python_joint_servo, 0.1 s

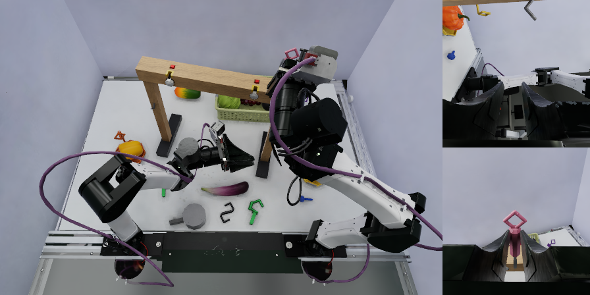R joints 62 75 92 18 69 -21, 278 -128 540, 96 -18 21, -14 -97 -21, 18. L joints -45 95 38 63 35 -92, 214 -75 220, 19 -98 8, -5 8 100, 30. Camera -172 21 944, 51 -1 -86, 0 -100 1
right.servo_j([1.075, 1.309, 1.607, 0.312, 1.201, -0.360])
right.gripper.move(0.018)
left.servo_j([-0.777, 1.659, 0.660, 1.103, 0.605, -1.602])
left.gripper.move(0.030)

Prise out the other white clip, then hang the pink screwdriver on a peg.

right.servo_j([1.078, 1.520, 1.816, 0.337, 1.234, -0.575])
right.gripper.move(0.000)
left.gripper.move(0.029)
